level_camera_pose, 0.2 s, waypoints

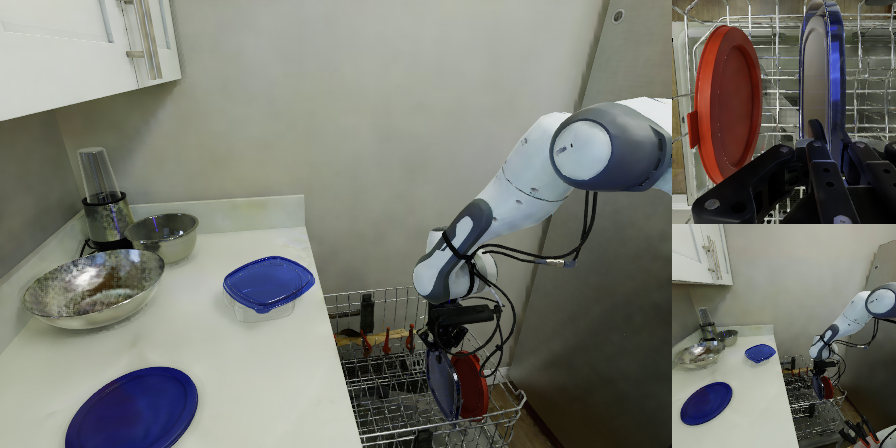R 273 701 706, 5 98 -17, -98 1 -18, 11. Camera 517, 0 42 91, 100 0 0
R568675426505598483402501482011

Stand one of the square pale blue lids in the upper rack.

R566682429503599484402500482000
